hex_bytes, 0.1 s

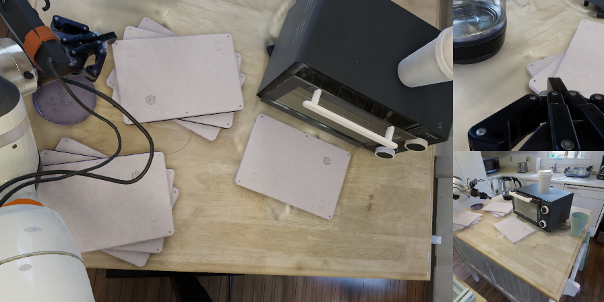R -54 664 266, 73 44 52, 59 -2 -81, 2. Camera 735, 26 96 8, 97 -26 0

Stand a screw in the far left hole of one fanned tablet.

7EE800809800800800FF9
